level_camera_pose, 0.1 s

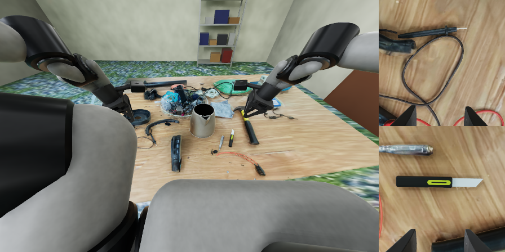R 234 277 344, -25 96 12, 37 -1 93, 29. L -227 265 309, 23 97 10, 41 0 -91, 30. Base. Camera 449, -1 71 70, 100 1 0
R558569336475596512537499593029 L443566327523597510541500409030 B500500500

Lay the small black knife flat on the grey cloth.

R558572336473596510531498595030
